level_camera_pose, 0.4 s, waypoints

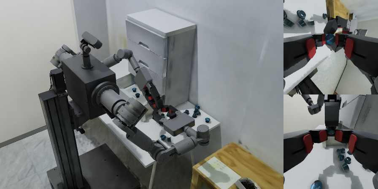R 112 1145 1488, -54 13 83, 84 -6 55, 3. L 116 1127 1490, 47 59 -66, 22 -80 -55, 46. Camera 1316, 0 56 83, 100 0 0
R528786622446513583584494555003 L529782623547559434522420445046

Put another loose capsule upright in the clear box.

R528786622447513583584494555000 L529782622547559434523420445023
